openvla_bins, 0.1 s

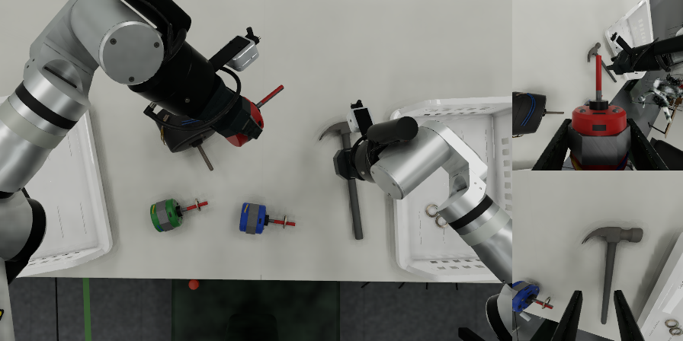R 208 -18 797, -14 0 99, 97 -19 13, 42. L -33 -81 595, 52 28 81, 64 49 -59, 70. Camera 896, -1 -1 -100

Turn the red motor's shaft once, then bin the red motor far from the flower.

123 128 111 131 104 120 91 131 133 128 130 135 143 158
